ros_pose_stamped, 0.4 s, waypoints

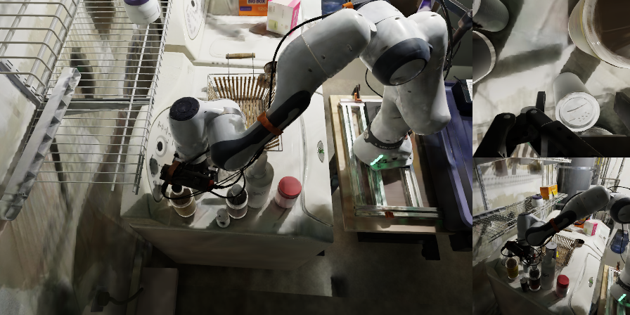R 635 214 73, 1 9 -100, 97 -25 -1, 74. Camera 497 575 965, 2 -45 -89, -100 -3 -1
pose: {position: {x: 0.6347, y: 0.2144, z: 0.0731}, orientation: {x: -0.790, y: -0.611, z: -0.032, w: 0.031}}
gripper: {position: 0.0744}

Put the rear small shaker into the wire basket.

pose: {position: {x: 0.6305, y: 0.2122, z: 0.0703}, orientation: {x: -0.788, y: -0.615, z: -0.034, w: 0.028}}
gripper: {position: 0.0343}
